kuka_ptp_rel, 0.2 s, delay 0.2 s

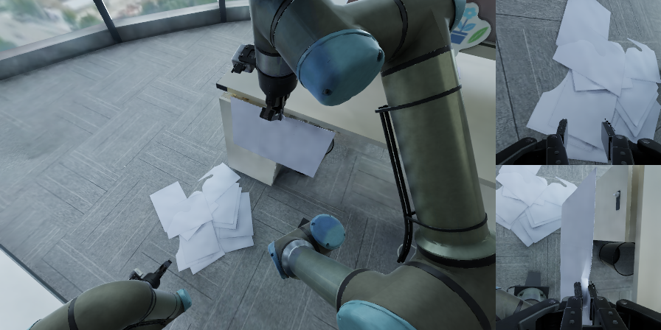R joints 61 -115 76 -60 -102 145, 268 -358 982, 2 -26 -97, 10 -96 26, 9. L joints 69 -28 122 -211 -117 160, 511 120 235, 21 -57 -79, -19 -82 54, 40. Camera 114 -1 1365, 30 -43 -85, -83 -56 0

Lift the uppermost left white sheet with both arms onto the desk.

R: PTP_REL {A1 -4.20, A2 4.79, A3 -2.46, A4 -1.39, A5 1.11, A6 -4.16}
R: GRIP(0.5)
L: GRIP(39.6)
